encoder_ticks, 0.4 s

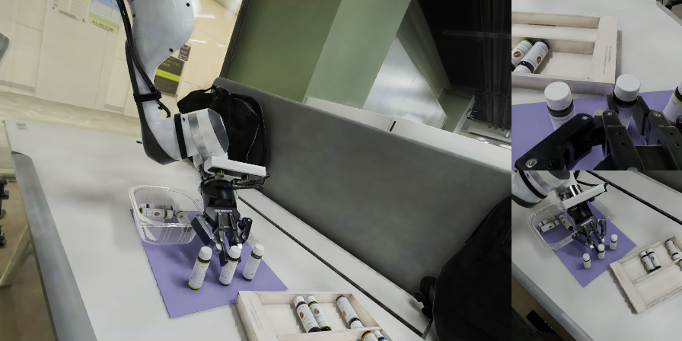R joints 48 57 -33 -107 -21 116 -38, 484 -49 54, -26 -84 -47, -95 31 -1, 22. Camera 127 -320 345, 76 61 -24, 65 -68 34
2597,2699,1671,830,1809,3371,1618,22

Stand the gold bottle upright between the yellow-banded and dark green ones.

2589,2702,1681,843,1808,3356,1606,0
